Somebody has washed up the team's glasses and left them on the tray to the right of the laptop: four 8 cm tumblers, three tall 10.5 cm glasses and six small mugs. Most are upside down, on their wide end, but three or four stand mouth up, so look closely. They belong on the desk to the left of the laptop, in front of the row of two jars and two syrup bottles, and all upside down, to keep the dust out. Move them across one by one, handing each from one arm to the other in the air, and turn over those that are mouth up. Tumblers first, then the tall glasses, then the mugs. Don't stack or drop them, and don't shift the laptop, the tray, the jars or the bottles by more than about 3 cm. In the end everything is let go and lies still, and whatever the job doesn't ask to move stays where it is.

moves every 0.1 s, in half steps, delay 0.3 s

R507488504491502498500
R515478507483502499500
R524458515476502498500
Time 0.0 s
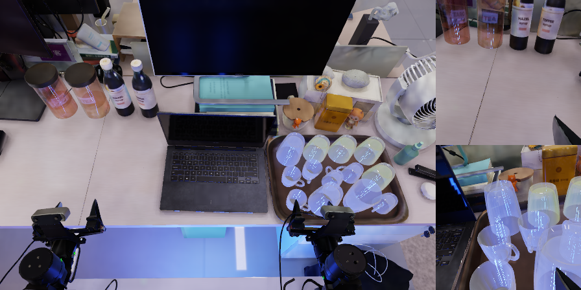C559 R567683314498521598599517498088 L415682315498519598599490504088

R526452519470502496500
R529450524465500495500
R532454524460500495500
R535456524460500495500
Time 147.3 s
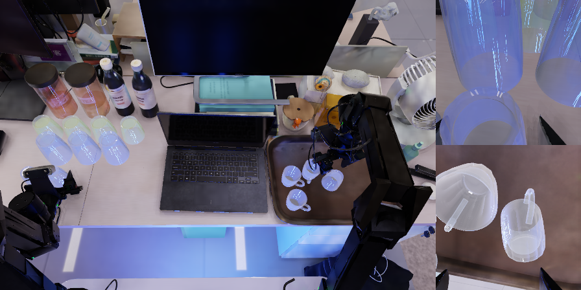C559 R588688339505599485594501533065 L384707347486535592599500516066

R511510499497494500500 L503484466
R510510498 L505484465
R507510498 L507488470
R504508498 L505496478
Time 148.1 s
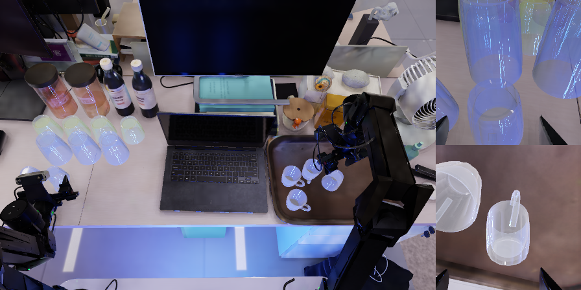C559 R591689340506599486593500537065 L384701340484535592599499517067

R504508498 L503500484
R504508498496498499500 L504500483
R503508497 L506504487
R503508497 L504506493
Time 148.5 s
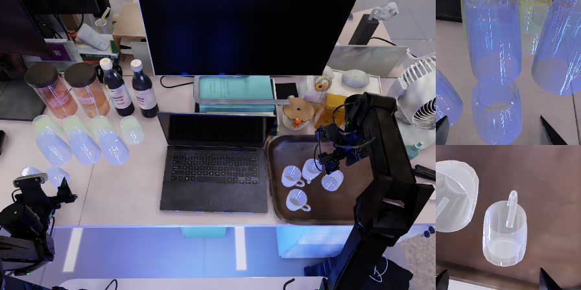C559 R592690340506599486592500538065 L385699338484535592599499517067

R500506497 L502508494
R500506497 L501508496
R500504497 L503508497
L503506497
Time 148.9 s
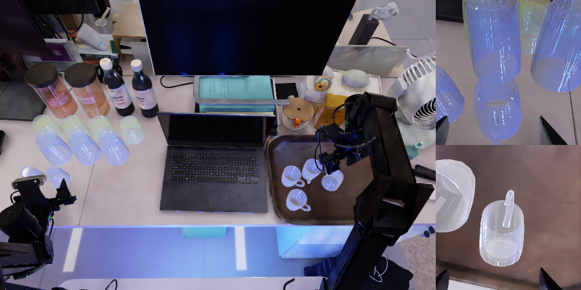C559 R593690340507599485592499539065 L385698336484535592599499517067

L503506497
L501504498
hold
hold
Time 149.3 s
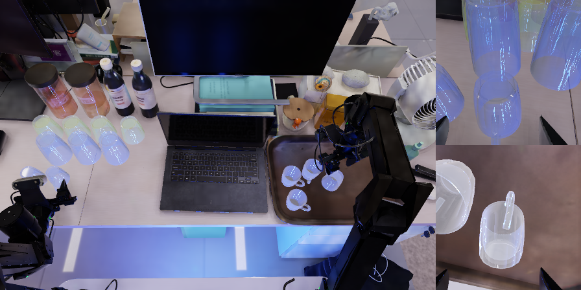C559 R593690341507599485592500539065 L385699336485536592599499517067

hold
R505518497 L511496499500504500500
R509536495 L521494497500506500500
R511542496 L534492494500510500500
R510538501 L541490495499512502500
R506528502 L546488494500514503521
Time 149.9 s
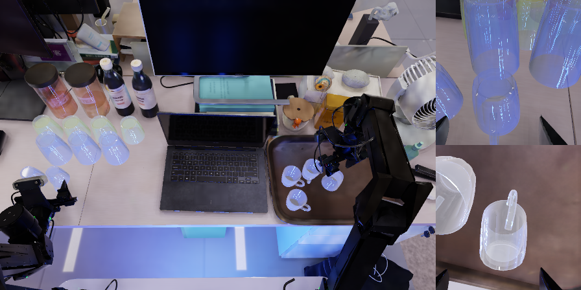C559 R593693339506598483592501539065 L386699335486536592599499516067

R503518505 L550490493500516503521
R503508505506500499460 L552490491499516502511
R503500505504500501460 L552490491499516502500
R502496504503500500460 L552492491499516502500
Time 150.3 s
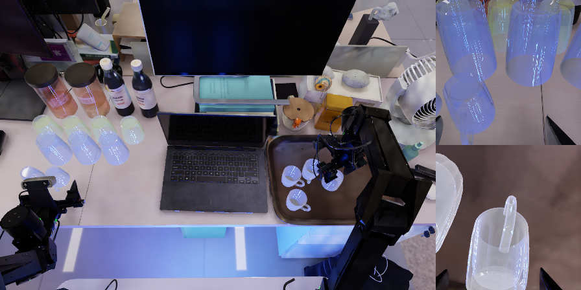C559 R594700338506598482592501539065 L394696335493535593600500507081

R499494504503500500460 L552494491499516502500
R499484504503500500460 L550492493500514503500
R501472506503500500460 L550492493499514504500
R498454499 L549492491497514503500
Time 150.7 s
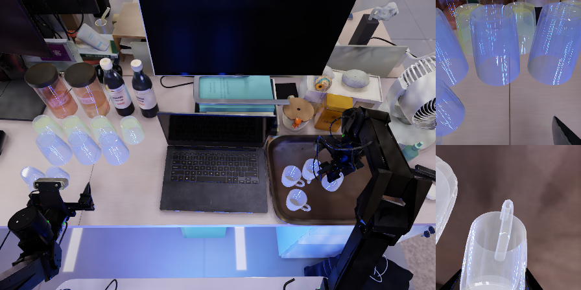C559 R595701338506598483592501539043 L404694333503535594600502496087

R498444493500504500490 L549492491497514503500
R489434478500510500490 L549492491499514502500
R480432468498516499490 L548490493500514503500
R461438462497522500490 L548490493500514503500
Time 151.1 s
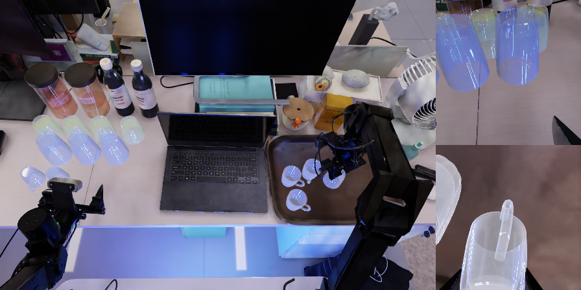C559 R595696339506598483592501539043 L415692332513535593599504485087

R448448465497528500490 L548490493500514503500
R434462473499530502490 L548486493500514503500
R429470480500530503490 L546486494500514503500
R425480484500530503490 L545486493499514504500
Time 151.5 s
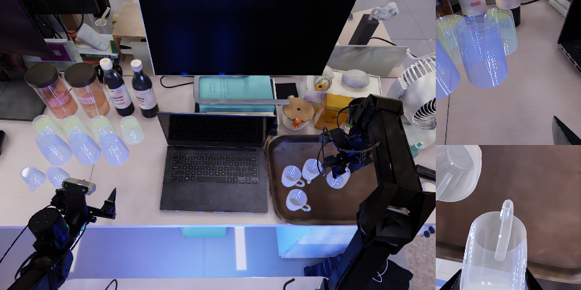C559 R591685333506598482595500530043 L425690330523535591596505473087

R422484487500532503490 L546486491499514504500
R421486489500532503490 L546484491500514503500
R420486490500532503490 L546486491500512503500
R421488492502530504490 L547484490500512503500
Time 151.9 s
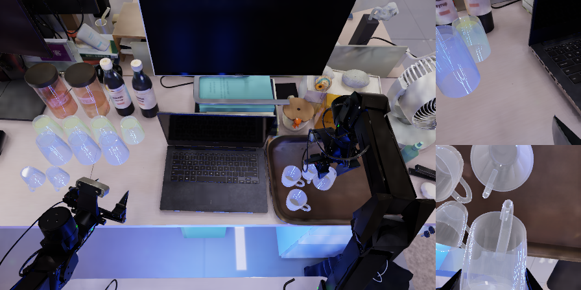C559 R578680330502598481599501515043 L435688328533536587592506463087

R421490492503530503490 L546484491500514503500
R423490493503530503490 L546484491500514503500
R423492496503532503490 L547484490500514503500
R422492497502532504490 L547484490500514503500
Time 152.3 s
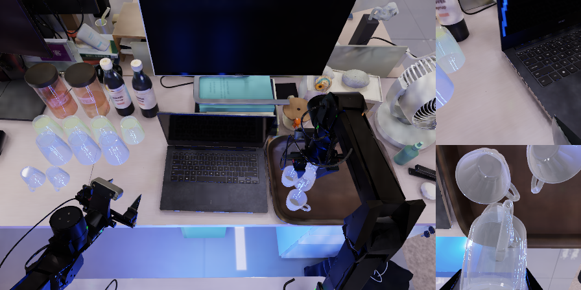C559 R563679329498598481600502498043 L445685325542536583588508452087

R422490497502532504490 L546484491500512503500
R419490498505530504490 L547482490500512503500
R419492498505530504490 L547482490500512503500
R420492499503530505490 L545484490500512503500
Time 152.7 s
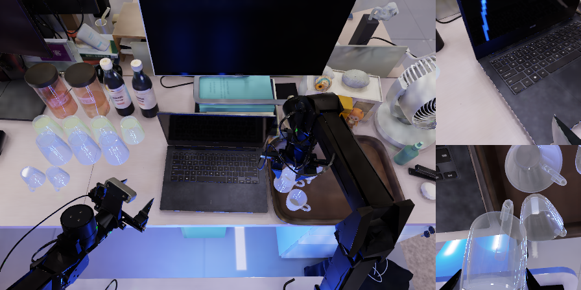C559 R548677328495598482598502481043 L454683323550537578582509443087

R422492500503532505490 L542484490500512503500
R420494499502532504490 L538486492500510503500
R419496498502530504490 L534486494500508503500
R419494498503530505490 L528488495500506503500
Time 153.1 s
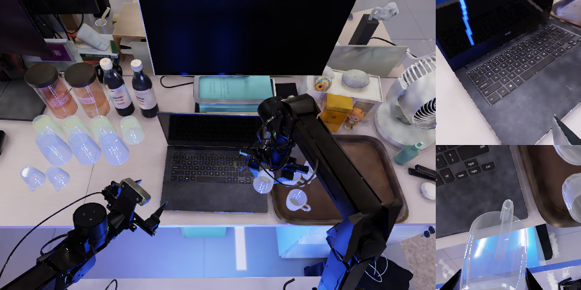C559 R534676326491598485594504466043 L464680320557539572575510435087

R419494498503530505490 L524488496502506501500
R419494500503532505490 L521490497502506501500
R419494498503532505490 L520490498
R426494498503528505490 L517490498502504501500
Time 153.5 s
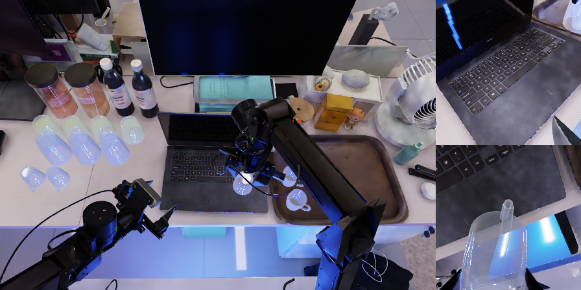C559 R519676325488599488587505451043 L470678318562540568570511430087

R430494499503526505490 L516492500
R440496500502524504490 L513492500502502501500
R449496499502520504490 L513492500502502501500
R460496501502518504490 L510492501
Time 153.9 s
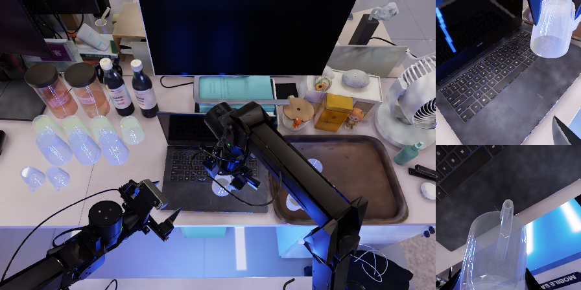C559 R505675324485599492578507438043 L474677317564540565567512427087

R466496503505516504490 L510492501500502500500
R471496504503512503490 L510492501
R472496503503510503490 L510492501503502500500
R477498502503508503490 L510492501
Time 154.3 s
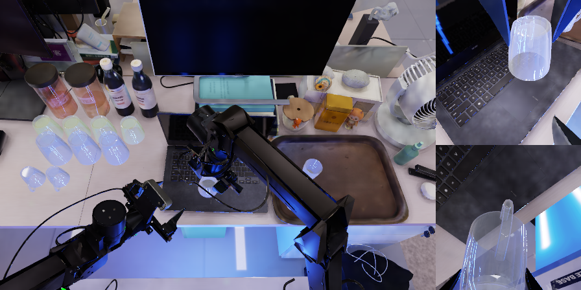C559 R497675323483598494571508430043 L476677317565541564565512425087

R480498502503508503490 L510490501503502500500
R479496503503508503490 L510488503
R479496503503508503490 L510490503501502498500
R479496503503508503490 L507492501
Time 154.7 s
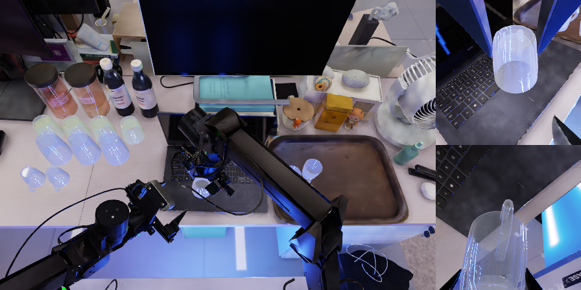C559 R493675323482598496567509426043 L478677316566541563564513424087

R481496505503506503490 L504492501
R486496504503504503490 L503492503
R492498504 L503492503
R493498505 L502494501
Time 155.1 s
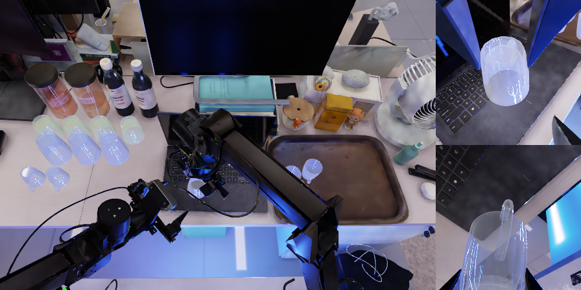C559 R490675323481598497564510424043 L479676316567541562563513423087

R495498503 L502494501
R495498503 L502494501
R495498503
R497498503
hold
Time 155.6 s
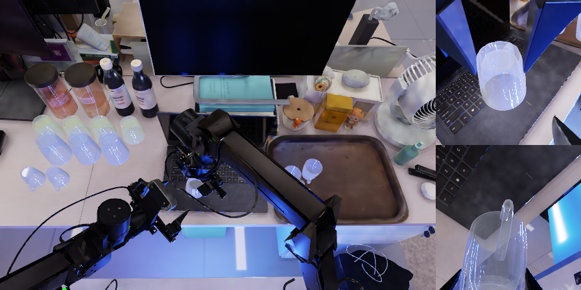C559 R489675323481598497563510423043 L479676316567540562563513423087

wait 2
L514508512502500491500
L526516525507500482500
L540520533508502478500
L545514537509502476500
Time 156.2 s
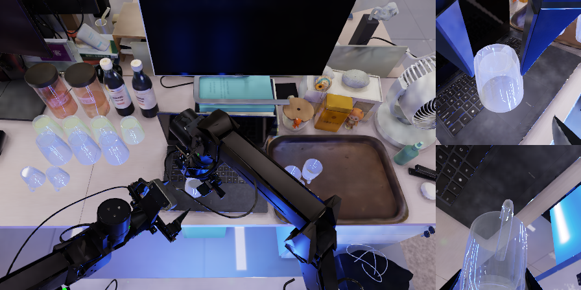C559 R488675323481598498563511423043 L480675316568540562563513423087

L540504536507502482500
L536500532505500488500
L528496523502500494500
L518498515
